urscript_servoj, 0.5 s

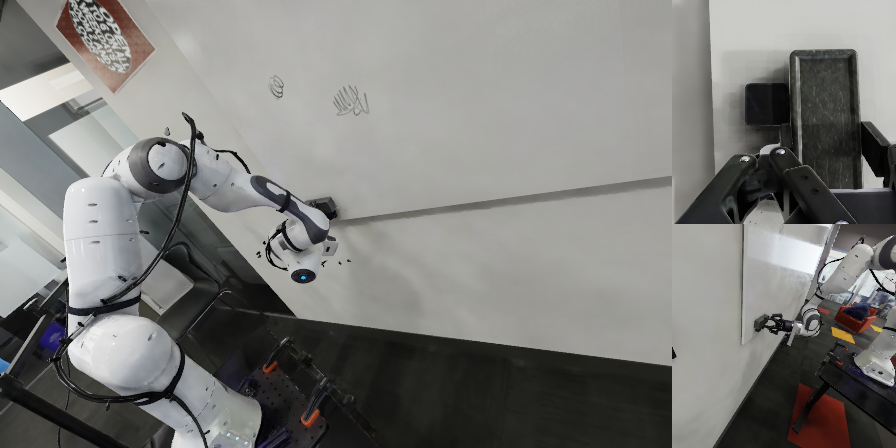R joints 21 38 0 -127 156 102 -83, 607 340 348, 71 70 2, 1 -4 100, 48. Camera 192 -661 829, 36 81 -47, 66 -57 -48
servoj([0.3731, 0.6663, -0.0039, -2.2231, 2.7306, 1.7844, -1.4557])
rq_move(108)

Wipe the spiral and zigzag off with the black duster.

servoj([0.2950, 0.3009, 0.0065, -2.4115, 2.6356, 1.9349, -1.3571])
rq_move(231)
